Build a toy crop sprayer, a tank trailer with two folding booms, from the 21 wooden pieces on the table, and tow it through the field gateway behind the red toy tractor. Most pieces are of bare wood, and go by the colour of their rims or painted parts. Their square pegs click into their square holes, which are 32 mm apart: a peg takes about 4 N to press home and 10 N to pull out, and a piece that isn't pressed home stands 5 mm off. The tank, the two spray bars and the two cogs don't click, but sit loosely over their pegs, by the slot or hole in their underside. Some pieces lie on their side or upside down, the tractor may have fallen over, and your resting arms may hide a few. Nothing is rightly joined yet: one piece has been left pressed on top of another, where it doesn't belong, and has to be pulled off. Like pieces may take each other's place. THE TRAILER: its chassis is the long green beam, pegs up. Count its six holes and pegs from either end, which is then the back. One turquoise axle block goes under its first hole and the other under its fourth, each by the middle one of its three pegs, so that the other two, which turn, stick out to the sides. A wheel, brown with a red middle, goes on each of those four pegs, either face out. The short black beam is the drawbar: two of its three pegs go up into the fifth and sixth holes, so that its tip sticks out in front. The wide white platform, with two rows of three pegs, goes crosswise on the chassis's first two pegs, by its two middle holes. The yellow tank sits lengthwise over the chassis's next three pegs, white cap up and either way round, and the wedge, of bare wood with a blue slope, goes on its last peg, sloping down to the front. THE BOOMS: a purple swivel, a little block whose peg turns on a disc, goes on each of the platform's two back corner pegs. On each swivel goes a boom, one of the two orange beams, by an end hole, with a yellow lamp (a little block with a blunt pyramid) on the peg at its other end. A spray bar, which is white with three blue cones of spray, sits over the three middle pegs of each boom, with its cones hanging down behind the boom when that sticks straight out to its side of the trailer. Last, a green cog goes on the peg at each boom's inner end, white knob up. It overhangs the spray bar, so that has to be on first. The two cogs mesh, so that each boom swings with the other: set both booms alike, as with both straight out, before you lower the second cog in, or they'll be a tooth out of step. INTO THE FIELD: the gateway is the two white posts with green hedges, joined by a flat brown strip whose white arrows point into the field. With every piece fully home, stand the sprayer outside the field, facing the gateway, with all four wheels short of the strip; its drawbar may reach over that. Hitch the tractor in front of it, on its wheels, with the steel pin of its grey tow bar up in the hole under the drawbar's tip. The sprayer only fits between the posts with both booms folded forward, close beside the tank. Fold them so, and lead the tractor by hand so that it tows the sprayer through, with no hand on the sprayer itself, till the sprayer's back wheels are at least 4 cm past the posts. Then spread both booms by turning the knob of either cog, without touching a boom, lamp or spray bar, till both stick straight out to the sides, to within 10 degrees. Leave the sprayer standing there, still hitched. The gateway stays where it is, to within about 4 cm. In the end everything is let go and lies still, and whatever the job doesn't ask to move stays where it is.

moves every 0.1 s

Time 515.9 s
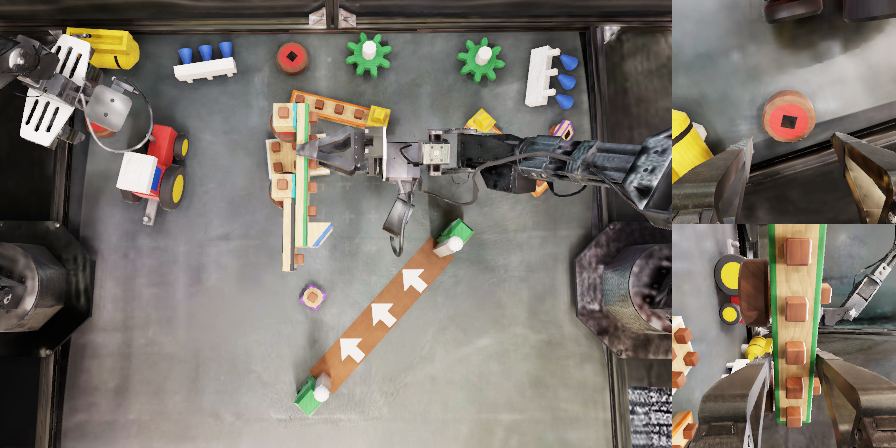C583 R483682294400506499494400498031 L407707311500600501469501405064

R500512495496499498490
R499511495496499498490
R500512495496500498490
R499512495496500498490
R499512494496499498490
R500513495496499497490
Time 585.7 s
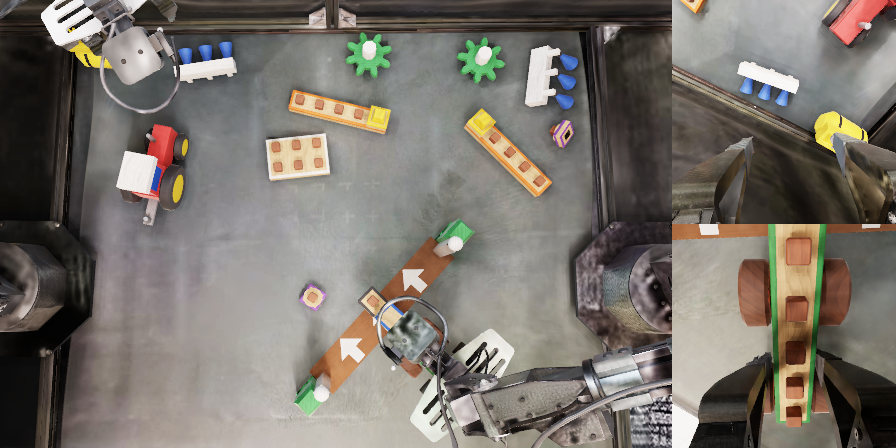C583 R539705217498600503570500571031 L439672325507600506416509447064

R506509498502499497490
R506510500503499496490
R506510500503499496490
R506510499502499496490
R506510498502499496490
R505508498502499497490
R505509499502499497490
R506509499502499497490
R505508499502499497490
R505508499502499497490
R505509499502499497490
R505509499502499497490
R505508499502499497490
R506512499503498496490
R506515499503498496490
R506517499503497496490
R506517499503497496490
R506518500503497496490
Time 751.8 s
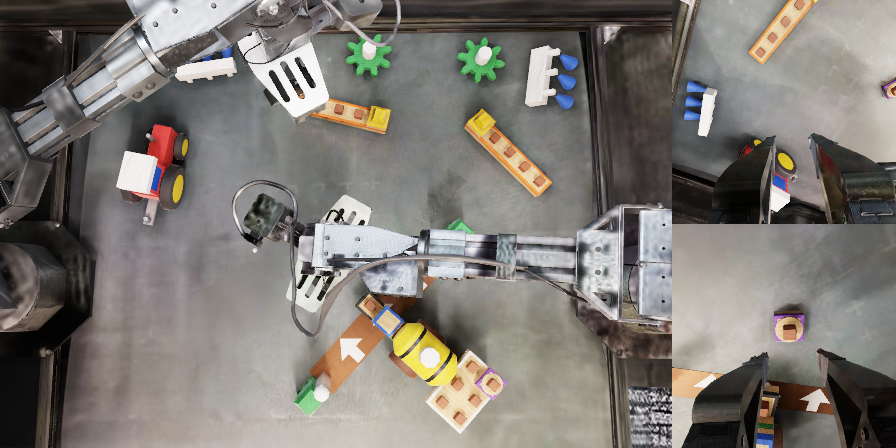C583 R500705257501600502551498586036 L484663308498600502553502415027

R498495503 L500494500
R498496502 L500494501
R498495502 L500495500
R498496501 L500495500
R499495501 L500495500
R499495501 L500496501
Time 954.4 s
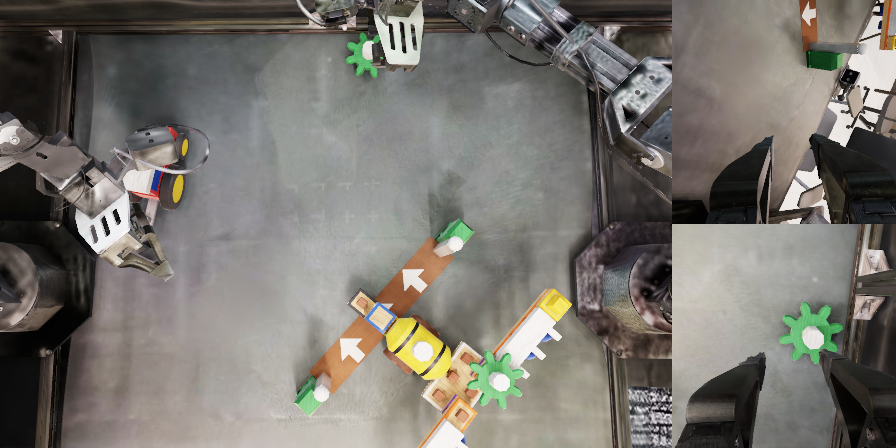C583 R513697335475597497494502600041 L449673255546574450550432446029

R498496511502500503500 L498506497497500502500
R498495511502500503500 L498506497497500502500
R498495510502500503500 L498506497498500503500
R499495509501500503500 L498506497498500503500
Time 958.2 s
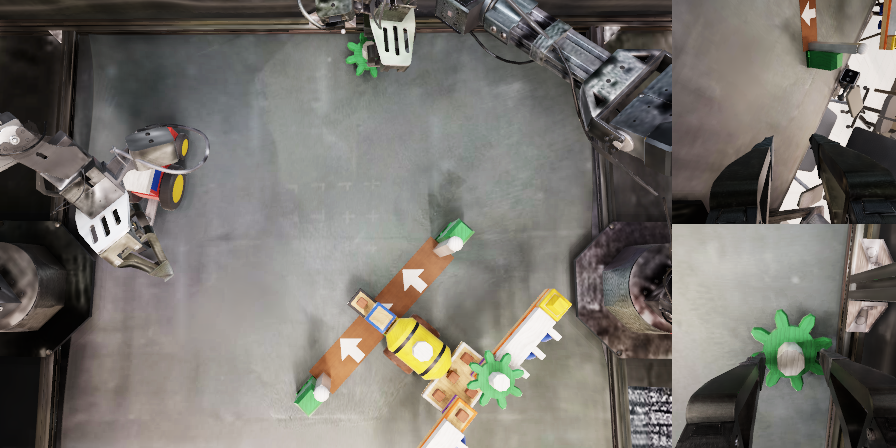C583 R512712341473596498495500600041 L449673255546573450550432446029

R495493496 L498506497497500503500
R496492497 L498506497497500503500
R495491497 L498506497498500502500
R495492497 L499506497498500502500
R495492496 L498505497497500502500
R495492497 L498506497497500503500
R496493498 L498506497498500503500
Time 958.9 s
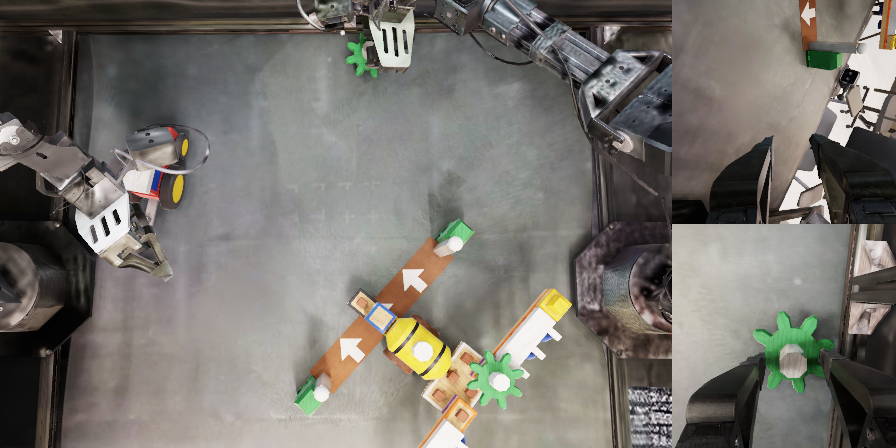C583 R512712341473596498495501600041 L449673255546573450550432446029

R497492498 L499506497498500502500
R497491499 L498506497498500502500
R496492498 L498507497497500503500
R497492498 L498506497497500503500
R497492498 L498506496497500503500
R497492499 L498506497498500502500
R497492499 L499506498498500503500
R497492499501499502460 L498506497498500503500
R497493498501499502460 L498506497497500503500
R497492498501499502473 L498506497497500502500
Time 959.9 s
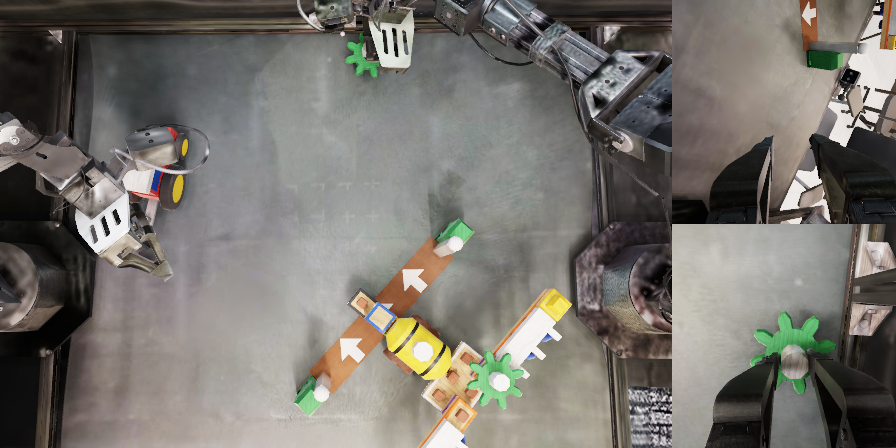C583 R512712341473596498494500600019 L449673255546574450550432446029

R497492498501499501481 L499505497498500502500
R497492498501499501481 L499505497498500502500
R497491499501500501481 L499506496497500502500
R498492499 L498506497497500503500
R498492499 L499506497497500503500
R497491499 L498506497498500502500
R497491499 L499505497498500502500
R497491499 L498506497498500502500
R497491498 L498506497498500503500
R497491499 L498506497498500503500
R497491499 L499505497498500502500
R497492499 L499505497498500502500
R497493498 L498506497497500502500
R498492500 L499505497498500502500
R497492499 L499506497498500502500
R497492499 L499506496497500502500
R497491499 L498506497497500502500
R497492499 L498506497498500503500
R497493499 L498506497498500502500
R497493498 L498506497497500502500
R497492499 L498506497497500503500
R498492499 L498506497498500503500
R496474501 L498506497498500502500
R495455501502500502490 L499506497498500502500
R495437503502500503490 L498506497498501502500
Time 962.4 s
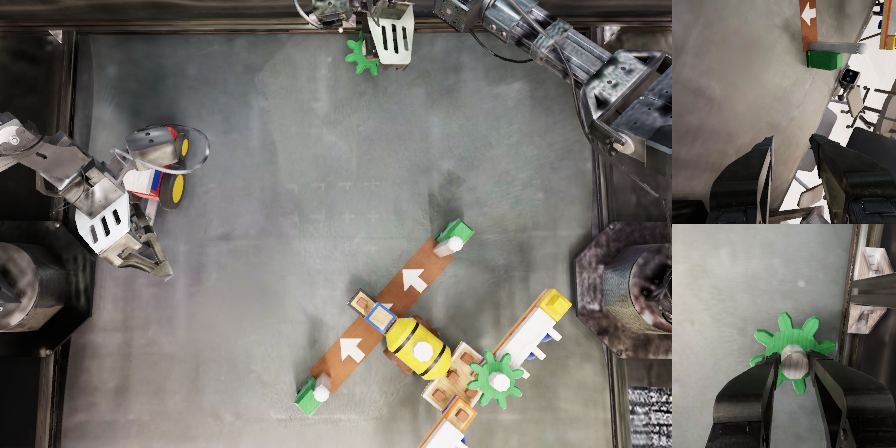C583 R511706340474596497493501600019 L449673255546573450550432446029

R494425504503500504490 L498506496497500502500
R498423501502500503490 L498505497497500502500
R501423500502500503490 L498506497497500503500
R503424494 L499506497498500502500
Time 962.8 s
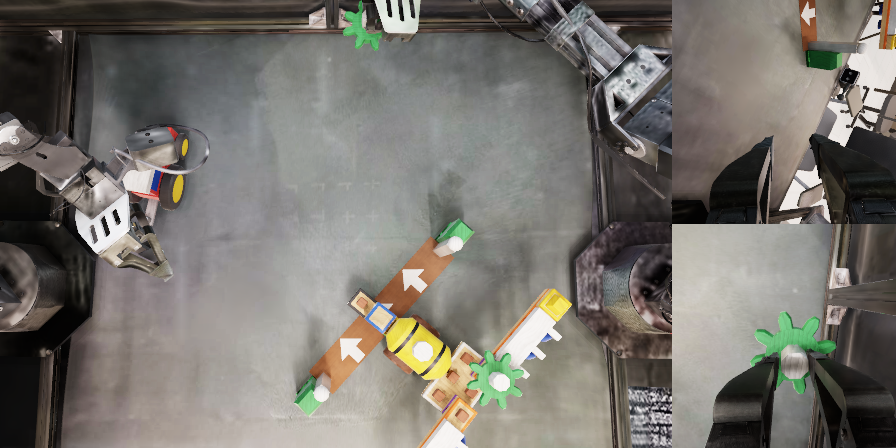C583 R510684340473596497493501600019 L449673255546573450549432446029

R505425491502501502490 L499507497497500503500
R498434476 L498506497498500503500
R491443462502500501490 L498506497497500503500
R485461455502499500490 L498506497498500503500
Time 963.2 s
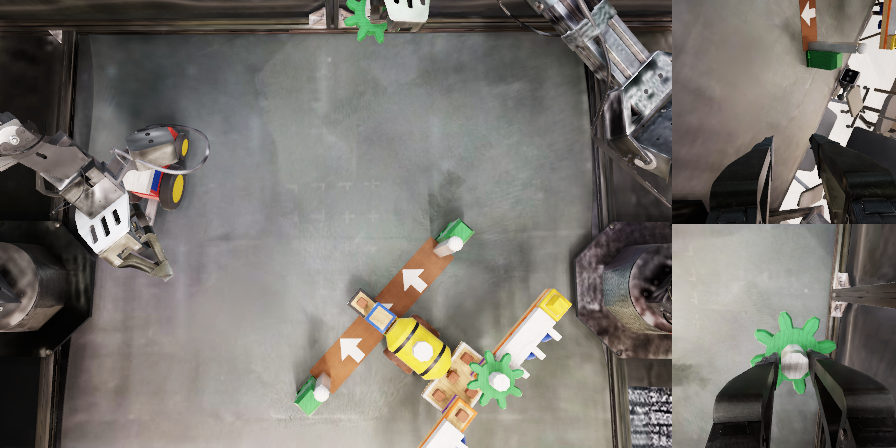C583 R510666332474596497494501600019 L449673255546573450550432446029

R484475456501499500490 L498506497498500503500
R485485459 L498506497498500502500
R488489460500500500490 L498506497497500502500
R489490461 L499505497497500502500
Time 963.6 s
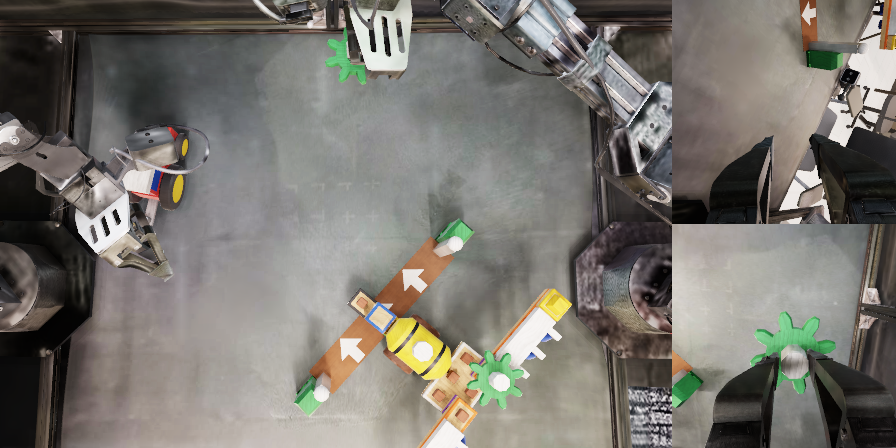C583 R504663317476597496493502600019 L449673255546573450550432446029

R489490461501501500490 L498506497497500502500
R490491460 L499505497
R492490460501500500490 L498506497498500502500
R492491460 L498506497498501503500
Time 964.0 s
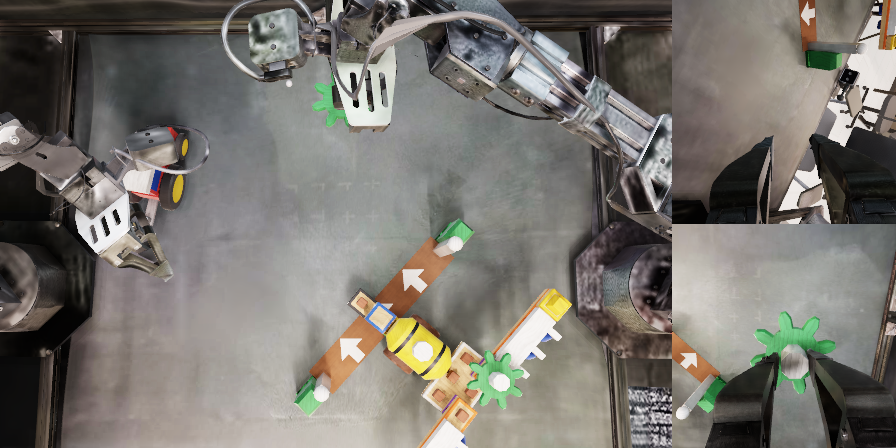C583 R500662303477597497494502600019 L449673255546573450550432446029

R495491460 L498506497498500502500
R497492460500501500490 L498506497498500503500
R497493460 L498506497498500502500
R499493460 L499505497498500502500
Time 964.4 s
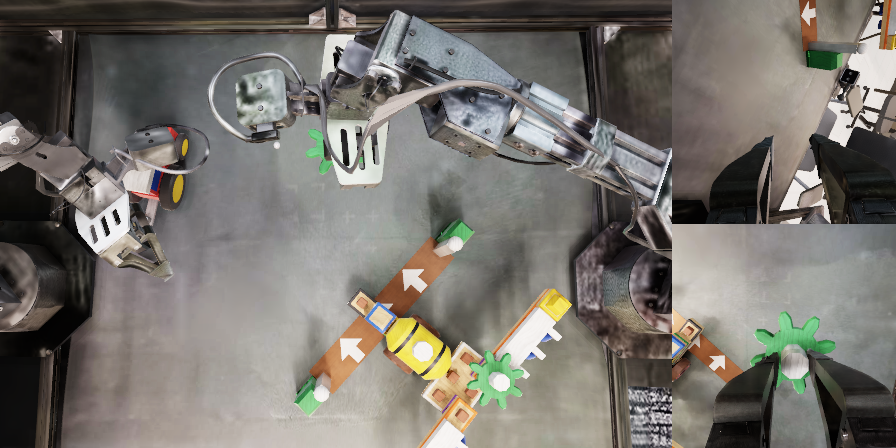C583 R499661288479598496494502600019 L449673255546573450550432446029

R500493459 L498506497498500503500
R501493459 L499505498498500502500
R503494459 L499506497497500502500
R505495460501500501490 L499506497497500502500
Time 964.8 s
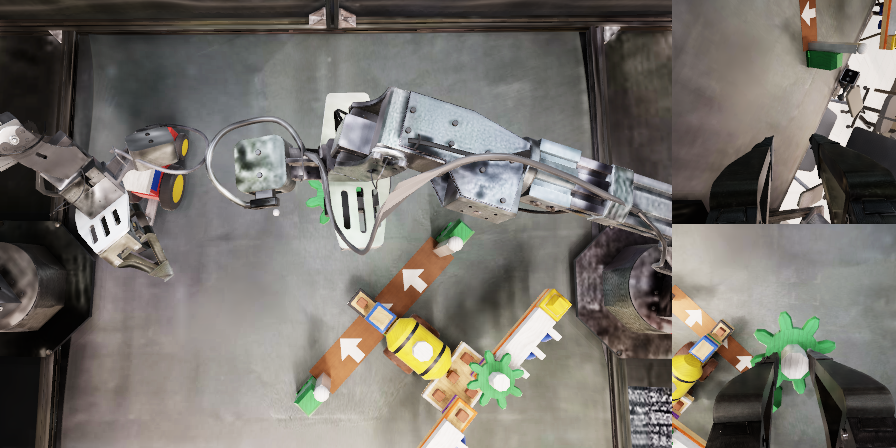C583 R499660275479598497494502600019 L449673255546573450550432446029

R505495460 L499505497498500502500
R507497460 L498507497498500503500
R509497461 L498506497498500502500
R510497461501500501490 L498506497497500503500
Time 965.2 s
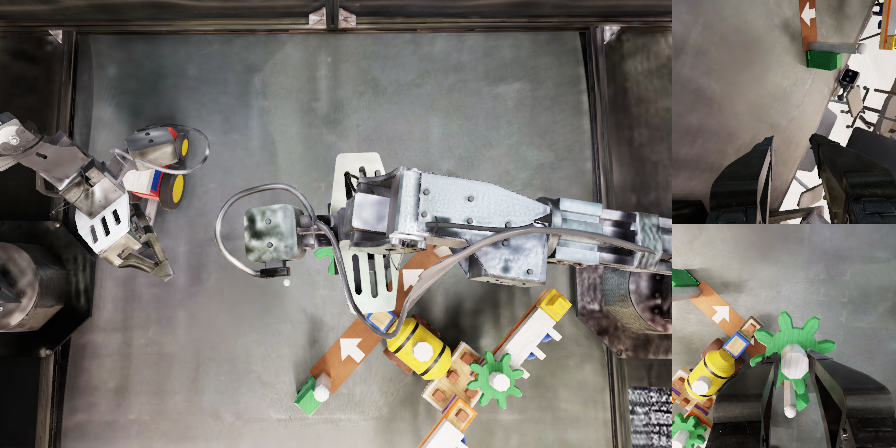C583 R502660260479598497494501600019 L449673255546573450550432446029

R512497462 L498506497498500503500
R513499463 L498506496497500503500
R514499463 L498506497497500502500
R516499463 L498506498498500503500
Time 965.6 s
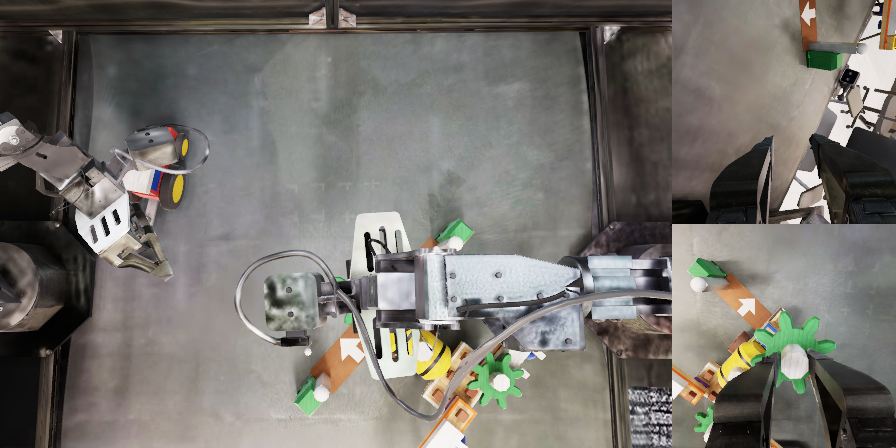C583 R507660244479598498494501600019 L449673255546573450550432446029

R518500464501499501490 L498506497497500502500
R519501465 L498506497497500503500
R520502466501499502490 L498506497498500503500
R522503466 L498507497498500503500
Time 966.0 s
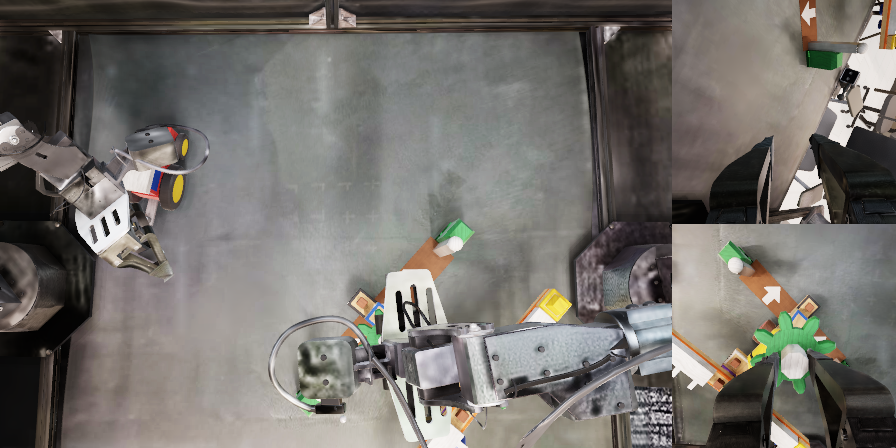C583 R514660231478598499493500600019 L449673255546573450550432446029

R521502468 L498506497498500503500
R524504469500499502490 L498506497497500503500
R525505471 L499506497498500502500
R525505472 L498506497497500503500
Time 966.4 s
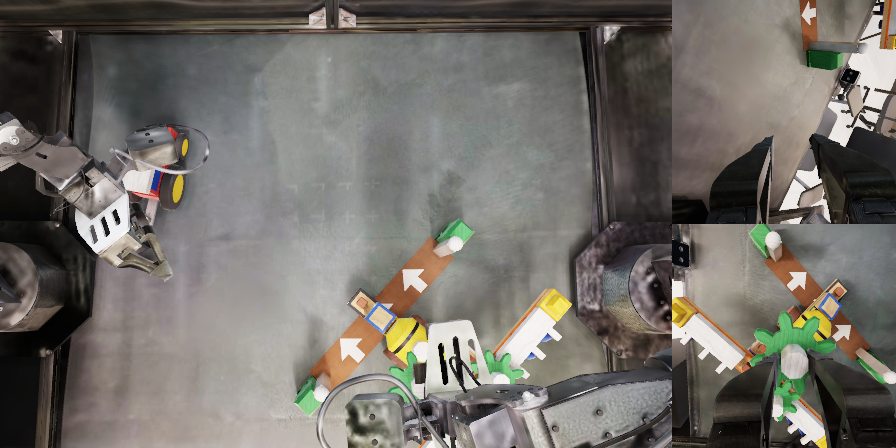C583 R523661220476597498492500600019 L448673255545574450550432446029

R527507473500499502490 L499505497497500502500
R528508474 L498506496497500502500
R528510475500499502490 L499506497497500502500
R525519479 L499506497498500502500
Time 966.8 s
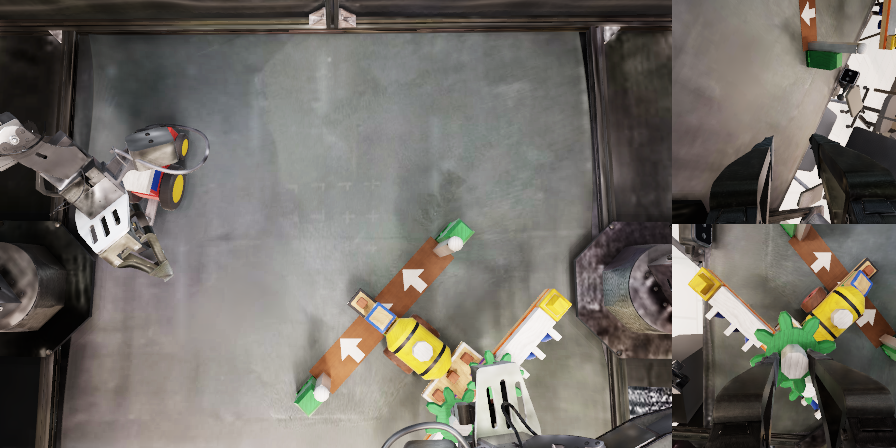C583 R533663211475597498491500600019 L449673255546573450550432446029

R520524485501499502490 L498506497498500503500
R515526489 L498506497498500503500
R509519493 L499505497497500502500
R504518497 L498506496497500503500
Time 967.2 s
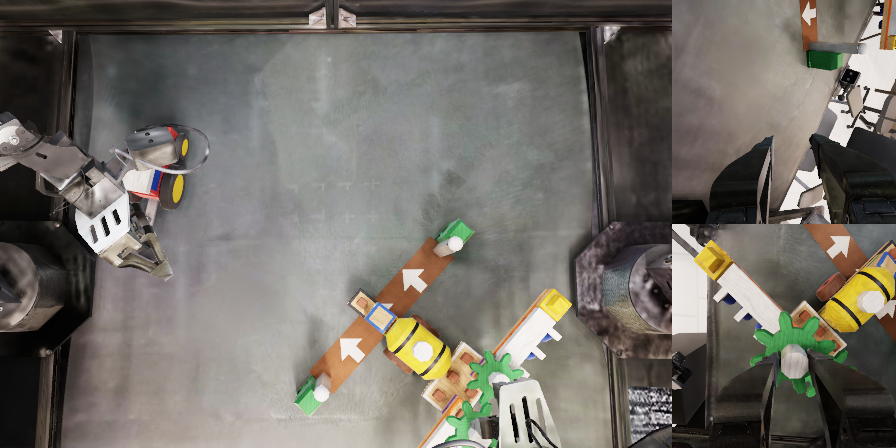C583 R540671206473596497490500599019 L449673255546574450550432446029

R500518500 L499505497497500502500
R498517501 L499506496497500502500
R498515502 L499506497498500502500
R497513501 L499505497498501502500
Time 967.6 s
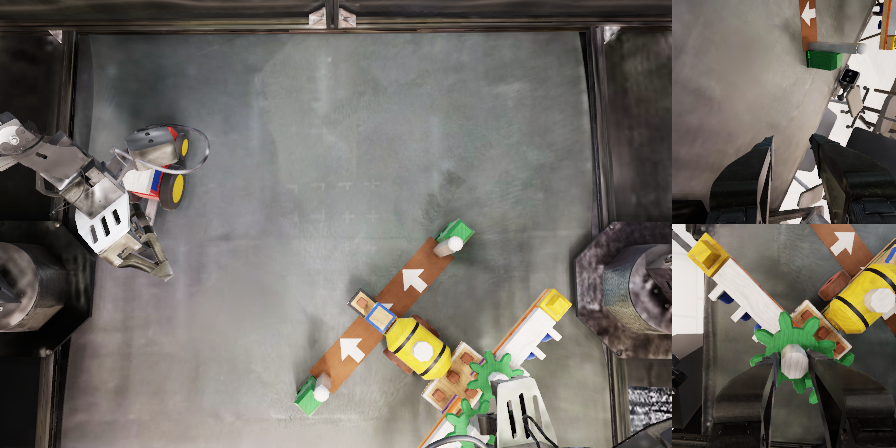C583 R540675206473596497489500599019 L449673255546573450550432446029

R497513502 L498506496498501502500
R497514503 L498506496498501502500
R498515503 L498506497497500503500
R498514502 L498506497497500503500
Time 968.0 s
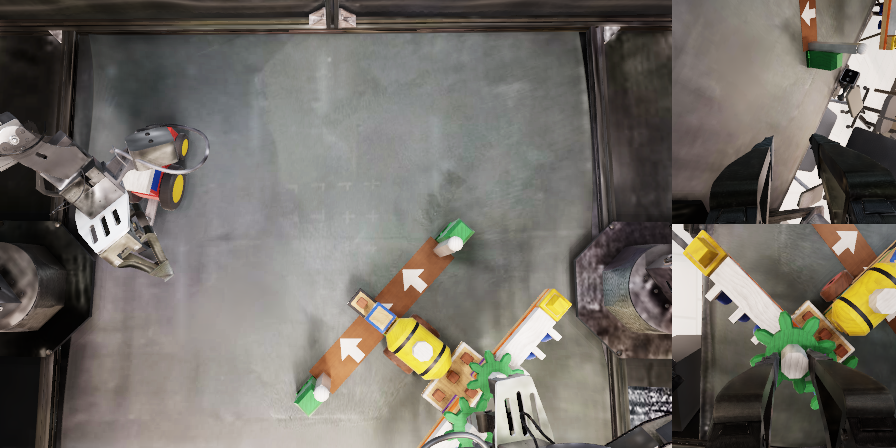C583 R540677206472596497489500599019 L449673255546573450550432446029

R498511502 L498506497497500503500
R498508502 L499506497498500502500
R497507503 L498506497498500502500
R498507502 L499506497498500503500
R497507502 L498506497497500503500
R497506502 L498506497497500502500
R497505502 L499506498498500502500
R497506502 L499506498498500502500
R497506502 L498506497498500503500
R497506502 L498506496497501502500
R497507502 L498506496497500503500
R497506502 L498506497498500502500
R498506502 L499506497498500502500
R497505502 L499506497497500502500
R497506502 L498505497498500503500
R498507502 L498506496497500503500
R498511503502500498490 L498506497497500502500
R498512504 L499506498497500502500
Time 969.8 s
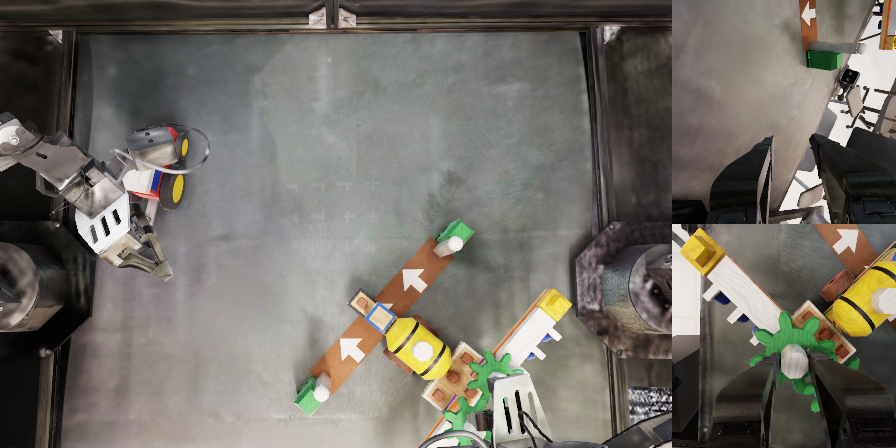C583 R540678206472596497489500599019 L449673255546573450550432446029

R498513504 L498506497498500502500
R497514504502499498490 L498507498498500503500
R498516503502499498490 L498506497497500503500
R498515504 L499505497497500502500
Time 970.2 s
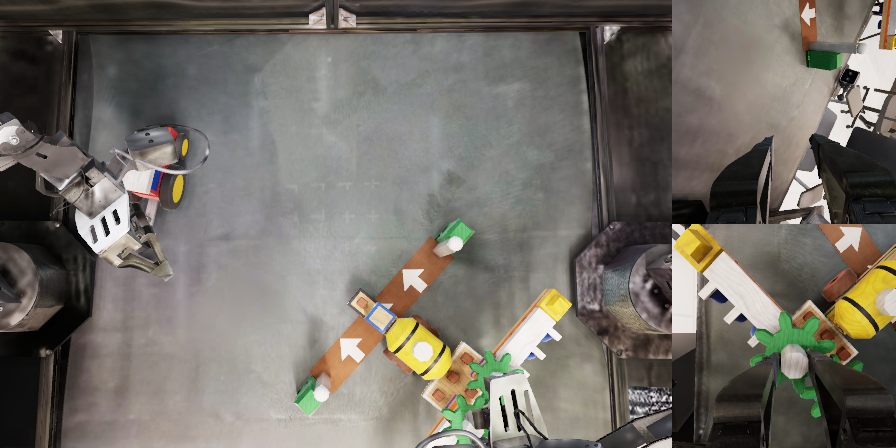C583 R540681206473596497488500599019 L449673255546573450549432446029

R498511503 L498507497498500503500
R497509503 L499506497498500503500
R498507504 L498506497497500503500
R497506503 L498506498498500503500
R497507503 L499506497497500502500
R497506503 L499506497497500502500
R497506504 L499506497498500502500
R497506504 L499506497498500502500
R497506503 L499506497498500502500
R497506503 L498505497497500502500
R497506503 L498506497498501503500
R497506504 L498506497498501502500
R497507503 L498506497498500502500
R497506503 L499506497497500502500
R496505503 L499506497497500502500
R495505504 L499506497498500503500
R495506505 L498507497498500503500
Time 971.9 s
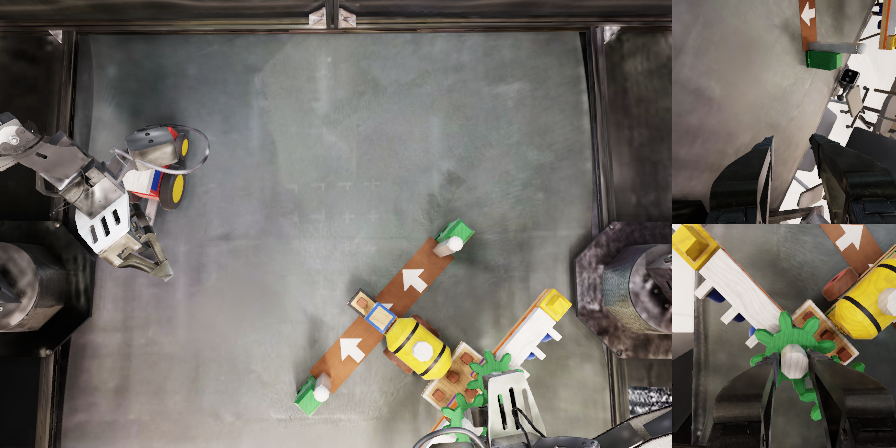C583 R540682206473596497488499599019 L449673255546573450550432446029

R497507504 L498506497497500503500
R497508504 L499506498498500502500
R497509504 L498506497498500502500
R498510504 L499506497497500503500
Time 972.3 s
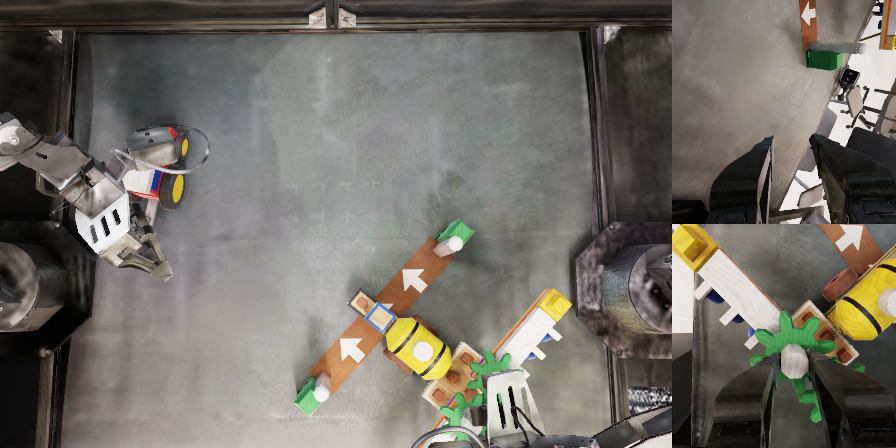C583 R540683206473596497488500599019 L449673255546573450550432446029

R498511503 L498506497497500503500
R498510502 L498506497498500502500
R498508503 L499505497498500502500
R498508504 L498506497497500503500
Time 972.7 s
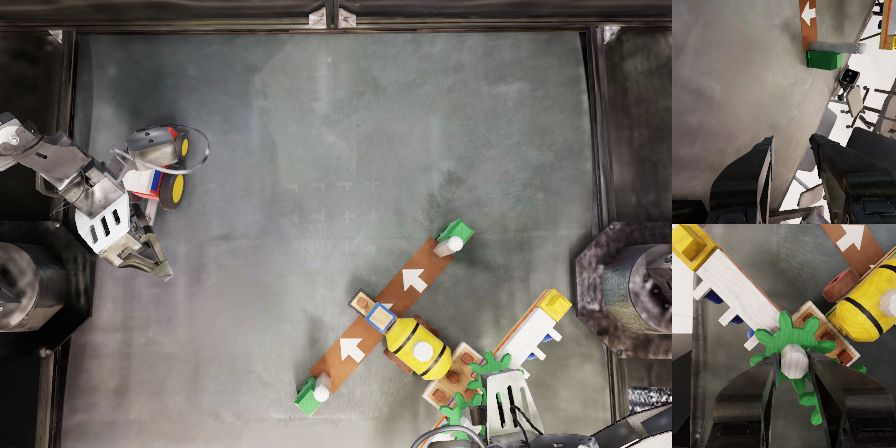C583 R540683206473596497488500599019 L449673255546573450550432446029

R498507504 L498506497498501502500
R497507503 L498506497498500502500
R497508503 L498507497498500503500
R498507503 L498506497497500503500
R498508503 L499506497497500502500
R498508504 L499506497497500502500
R498508504 L498506497498500503500
R498507503 L499506498498500503500
R498508504 L498506497498500503500
R498508504 L498506497497500503500
R498508504 L499505498497500502500
R498511504502502498490 L499505497497500502500
R498514504502502498490 L499506497498500502500
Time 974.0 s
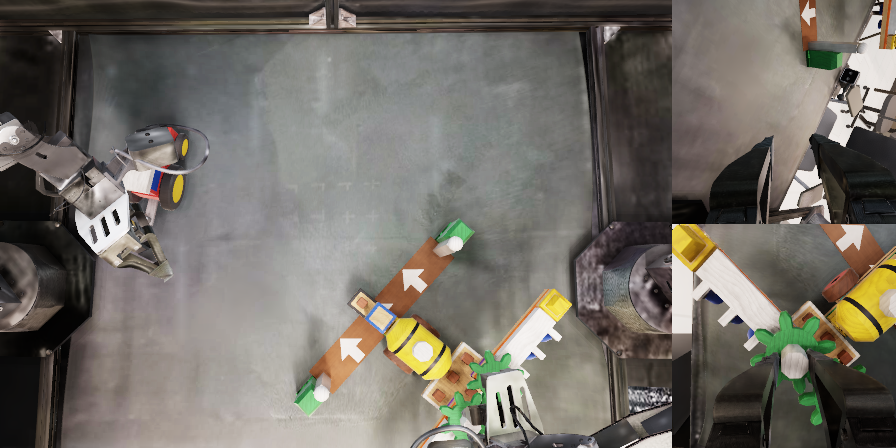C583 R540683206473596497488500599019 L449673255546573450550432446029

R498513504502502498490 L499506498498500502500
R498511503502502498490 L499506497497500502500
R498508504 L498506497498500503500
R499507503 L499506497498500502500
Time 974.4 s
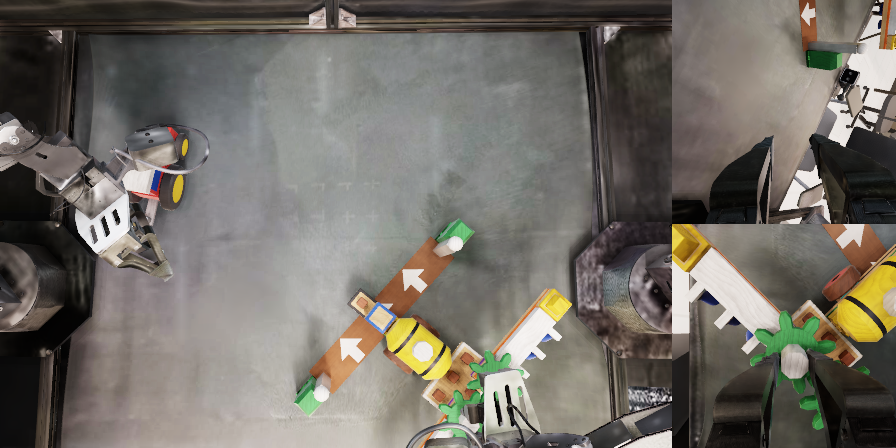C583 R540685206473596498489499599019 L449673255546573450550432446029

R498506503 L498506497497500503500
R499509503 L498507497497500503500
R499513504 L498506497498500502500
R499512503 L499506497498500502500
R499510504 L498507497497500503500
R500510504 L498506496497500503500
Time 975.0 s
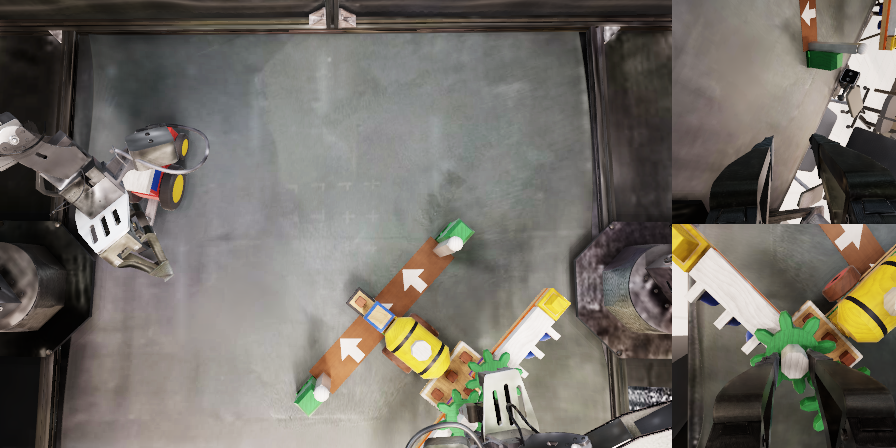C583 R540686207473596498489499599019 L449673255546573450550432446029

R500510504501501497490 L498506497497500503500
R500511504502501497490 L499506496497500502500
R500510503501501497490 L498506496497500503500
R500510503502501497490 L498506497498500502500
R501510502502500497490 L498506497498500502500
R501510503502500497490 L499506497498501502500
R500510504502501498490 L498506497497500503500
R501510503502500498490 L498506497498500503500
R501512503502500497490 L499506498498500502500
R500510503502500497490 L499506498497500502500
R501511503502501497490 L499506497497500503500
R501510503502500498490 L499505497498500502500
R501511502502500497490 L499505497
R500510503502501497490 L498506497497500503500
R500510503502501498490 L498506497498500502500
R502509501 L499506497498500503500
R504508499501500498490 L498506497498500503500
R506507497 L498506497497500503500
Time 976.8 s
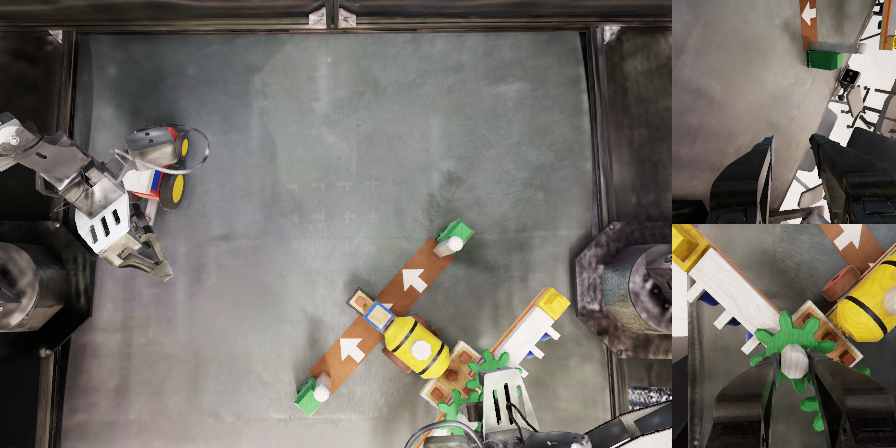C583 R540686207473596498490499599019 L449673255546574450550432446029

R507506495 L498506497497500503500
R509507494 L499506497497500502500
R506507496 L499506497498500502500
R504507499 L499505497497500502500
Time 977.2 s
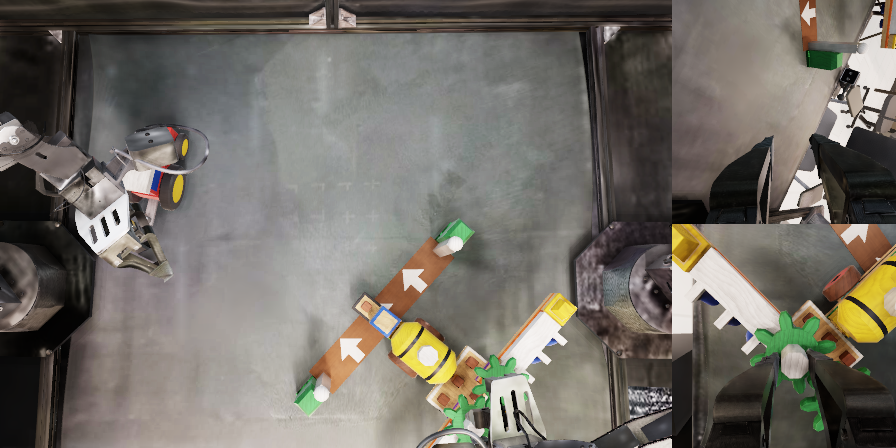C583 R542686205473596498489499599019 L449673255546573450550432446029

R502507501 L499505497497500502500
R502508501 L498506497497500503500
R502508501 L499506497498500502500
R501507501 L499506497498500503500
R502507501 L498506496498501502500
R501507501 L499506497497500502500
R502507501 L498506498498500502500
R501507501 L498506497497500503500
R502508500 L498506497497500503500
R502506501 L498506497497500503500
R502507500 L499506497498500502500
R502507501 L499506497498500502500
R501507501 L498506497498500503500
R502507501 L496508506498498508535
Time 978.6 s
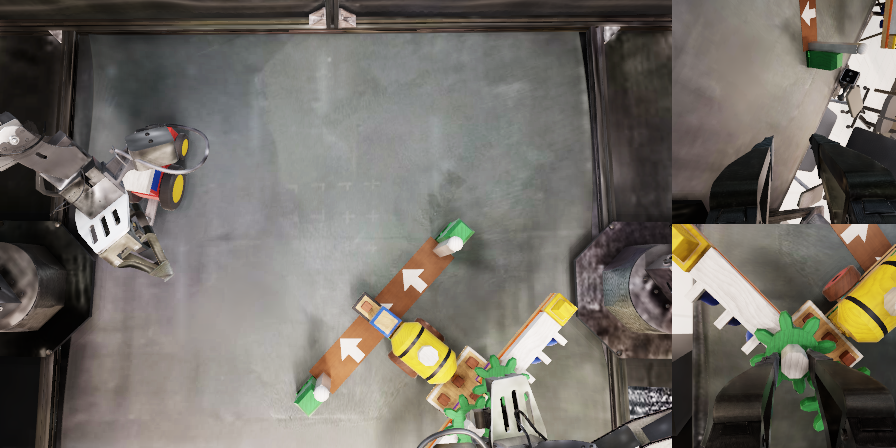C583 R542686205473596498490499599019 L448673255545574450550433446035

R501507501 L495509513498495513535
R502507501 L493509522500493517522
R501507501 L490510527501491518505
R501507500 L488510529502490519500
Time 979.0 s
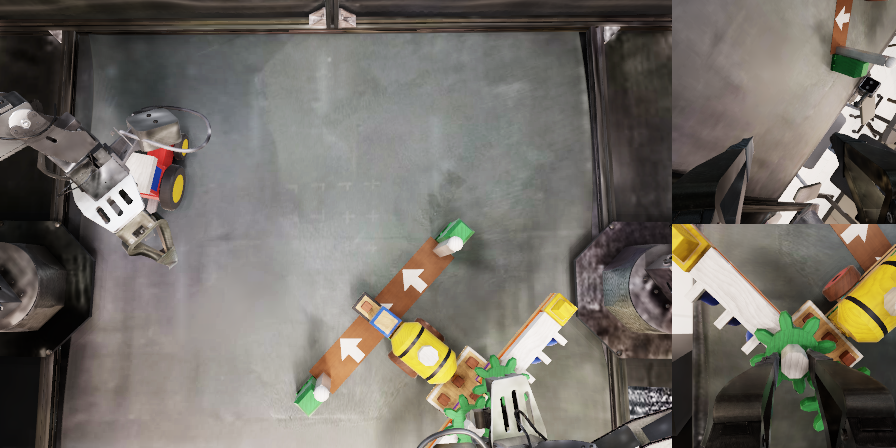C583 R542686205473596498490499599019 L446676261537581453564442450063

R501507500 L487509531503490519500
R501507501 L487510531503489519500
R501507500 L486511529502489520500
R501507501 L485509530503488520500
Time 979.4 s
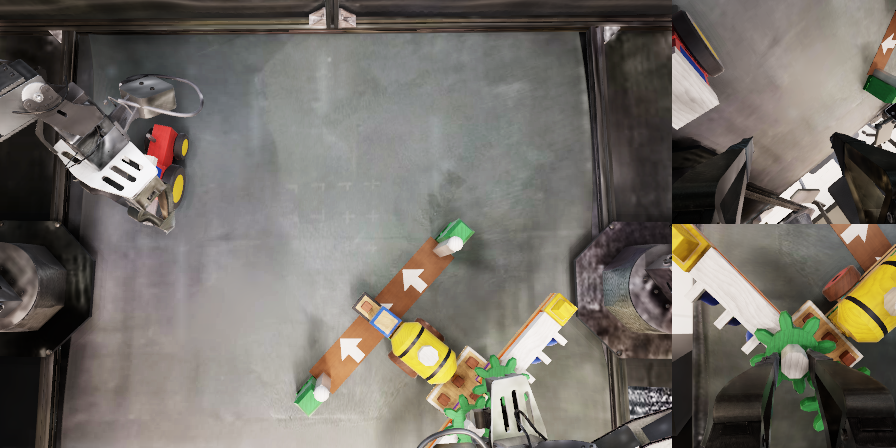C583 R542686205473596498490499599019 L441678272524589461581460457063

R501507501 L485509530503488520500
R501507501 L485509530504488519500
R502507501 L484509529504488518500
R501506500 L489506520503492512500
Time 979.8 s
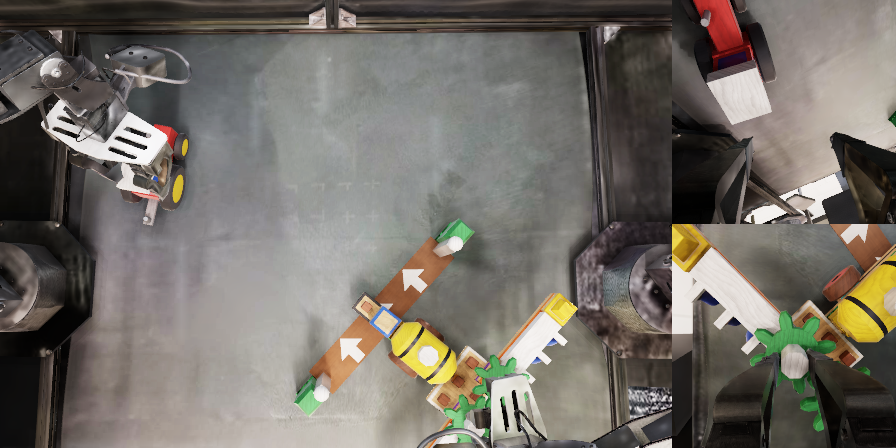C583 R542686205473596498489499599019 L435681283508595469593482469063

R502507501 L490505517502493511500
R502507502 L490505517502492511500
R502507501 L491504517503492511500
R501506501 L492504514502493508500
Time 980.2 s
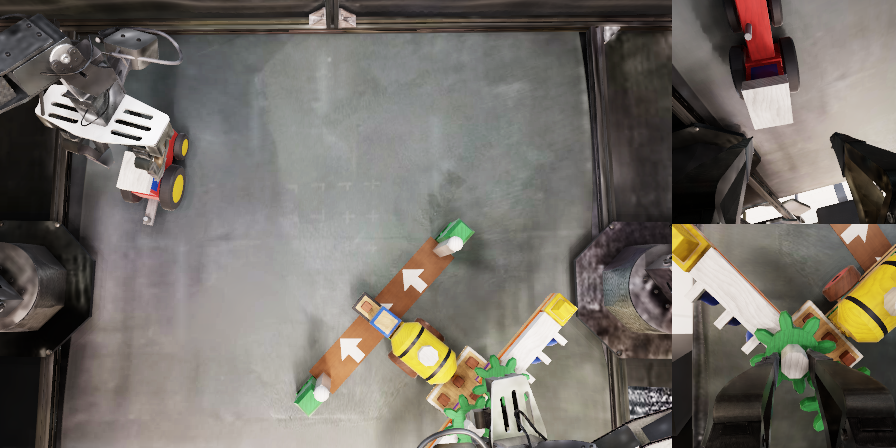C583 R542686205473596498489499599019 L432681289501596472597493476063

R501506501 L493507509501495507500
R501506500 L493509506501496506500
R502507501 L494511504501497506500
R502507501 L494511504501496505500
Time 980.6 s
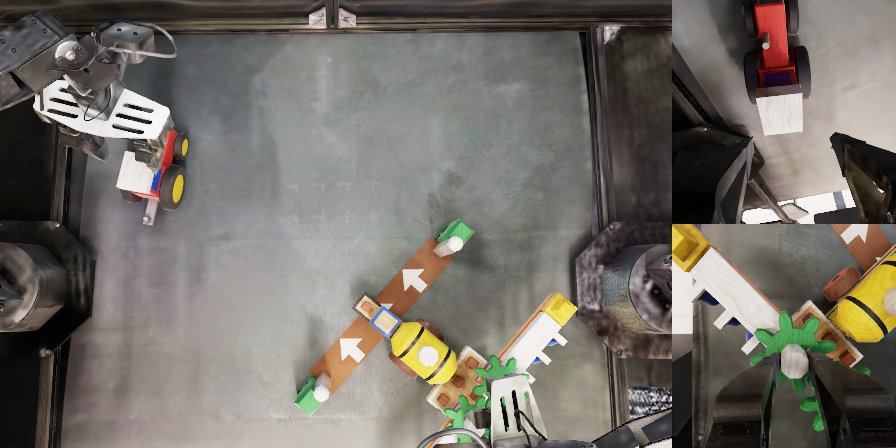C583 R542686205473596498489499599019 L431682291497597474598497480063

R501507501 L494512502500496506500
R502507501 L492513501499496506500
R502507500 L493512499499498505500
R502506501 L494509498499499504500
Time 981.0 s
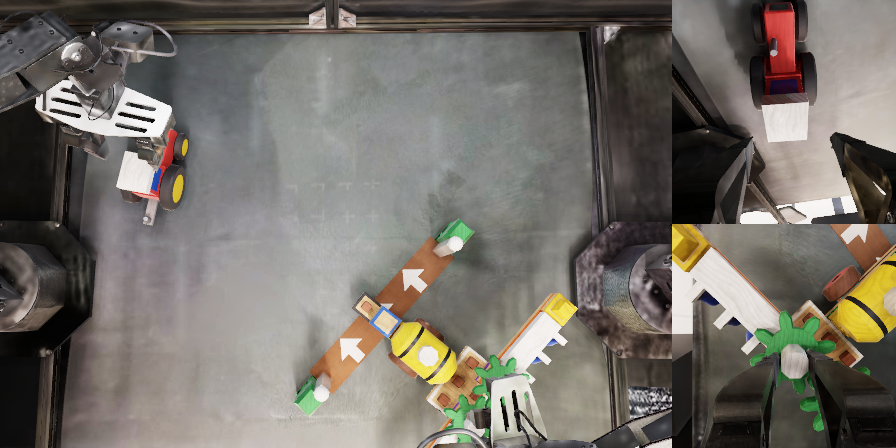C583 R542686205473596498489499599019 L430684292495597475598500482063

R502506501 L495507499499498504500
R502506501 L495507498498499504500
R501506501 L495506498498499503500
R501507501 L496506498499499503500
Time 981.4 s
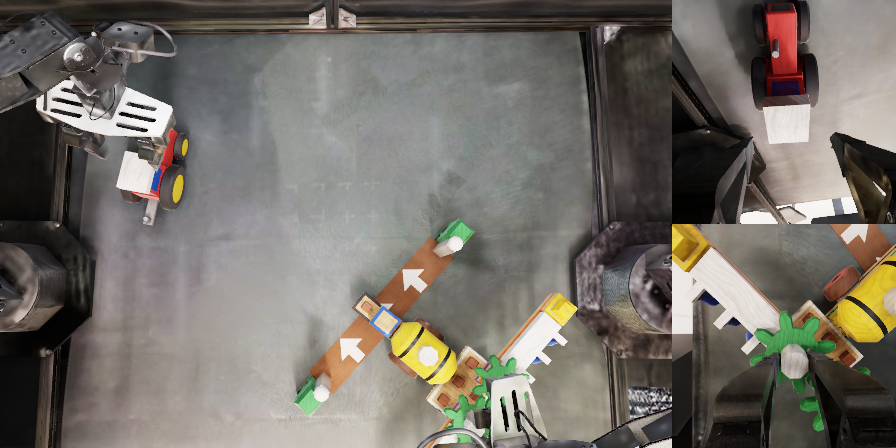C583 R542686205473596498489499599019 L430684293495597475598501482063

R502507501 L495505498499499503500
R501506500 L496506497499499503500
R501506501 L496505497498499503500
R501506501 L496505497499499503500
R501506501 L495506497498499503500
R501507501 L495506498499499503500
R502507501 L495505497499499503500
R502507501 L496505497499499503500
R501507501 L495512494499499503500
R501506501 L494521491499500504500
R502507501 L494524490499499504500
R502507500 L494523491499499504500
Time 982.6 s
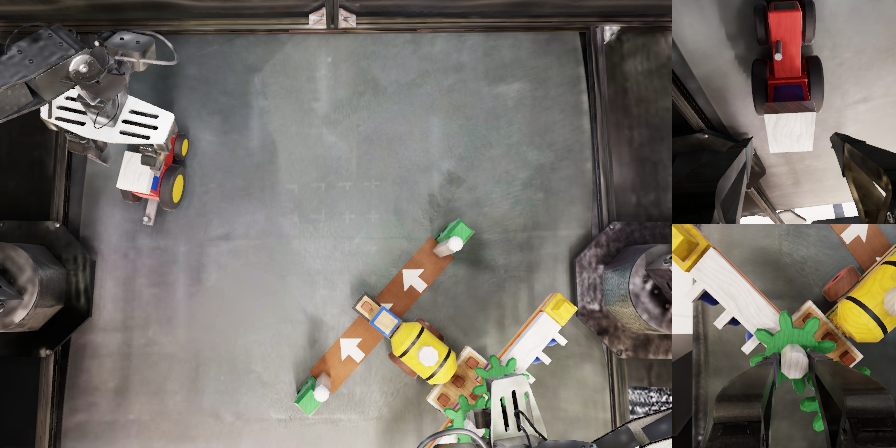C583 R542686205473596498489499599019 L429689291494597476599502483063

R501507501 L494520491499500504500
R501506501 L494519492499500504500
R501506501 L495515493498500504500
R501506501 L495513494498499503500
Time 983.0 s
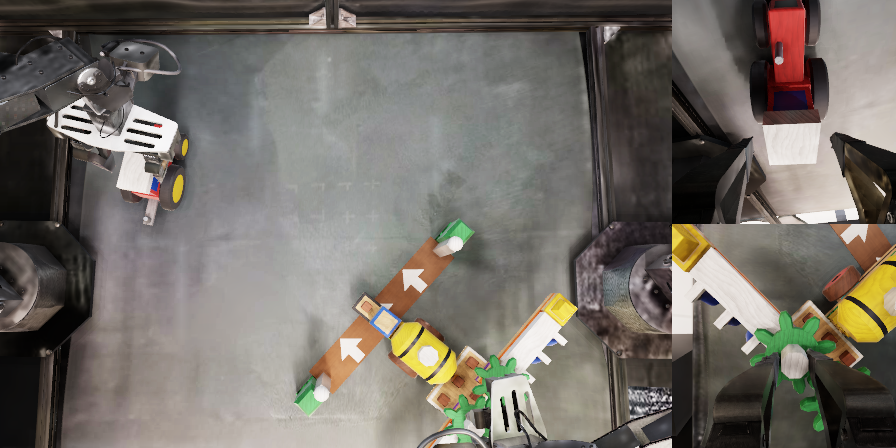C583 R542686205473596498489499599019 L429693290494597476598502483063

R501506501 L495514493498499503500
R501507501 L495514492498499503500
R502507501 L496514492498500503500
R501507501 L496513493498500503500
